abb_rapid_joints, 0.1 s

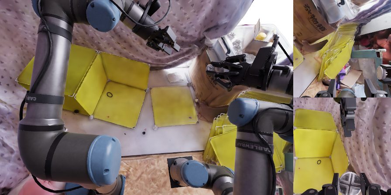R joints -105 -60 -106 -67 137 -60, 359 -300 671, 61 61 -51, 78 -57 25, 35. L joints -100 -106 -53 -128 35 34, 465 -173 660, -29 -79 -53, -41 -40 82, 46. Camera 64 -7 1098, 41 -8 -91, -9 -99 5
T_ROB_R: MoveAbsJ [-105.0,-59.7,-105.7,-66.6,137.3,-60.2], vmax, fine, tool0;
T_ROB_R: g_MoveTo 34.6;
T_ROB_L: MoveAbsJ [-100.2,-105.9,-52.8,-127.8,34.9,33.5], vmax, fine, tool0;
T_ROB_L: g_MoveTo 46.0;

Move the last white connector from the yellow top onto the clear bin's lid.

T_ROB_R: g_MoveTo 0.3;
T_ROB_L: MoveAbsJ [-88.6,-105.1,-59.6,-129.6,34.1,40.1], vmax, fine, tool0;
T_ROB_L: g_MoveTo 46.7;
